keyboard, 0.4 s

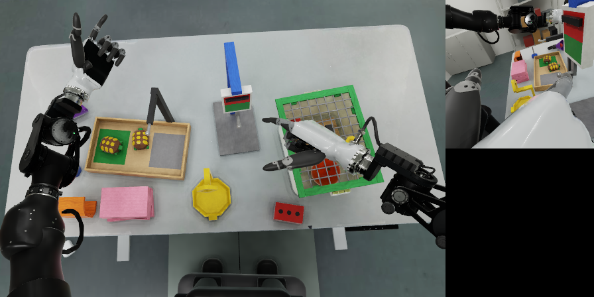R 60 686 197, -93 34 -13, -2 31 95, 95, tips 63 63 225, 69 180 210, 11 109 168, -6 123 161, -22 138 155. L -290 634 482, 52 -60 61, 15 77 63, 94, tips -70 60 227, -75 178 213, -16 105 170, 1 120 164, 17 134 159. Camera 869, -5 96 29, 100 5 0

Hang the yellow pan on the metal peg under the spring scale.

R> a65 f5 s30 k7 e3 j3
